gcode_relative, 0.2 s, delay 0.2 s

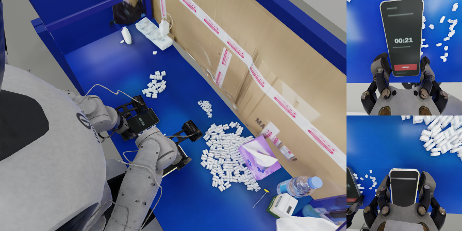R 319 -32 30, 36 3 -93, 5 -100 -1, 78. L 225 170 13, 37 2 -93, -7 -100 -5, 79. Camera 171 -218 855, 24 36 -90, 83 -55 0

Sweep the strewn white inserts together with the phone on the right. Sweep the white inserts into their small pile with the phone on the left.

T1 G91 G1 X2.5 Y-51.9 Z-0.2 A0.1 B-0.3 C-0.4 S37.0
T2 G91 G1 X1.1 Y-10.0 Z1.4 A0.1 B-0.2 C-0.1 S39.0
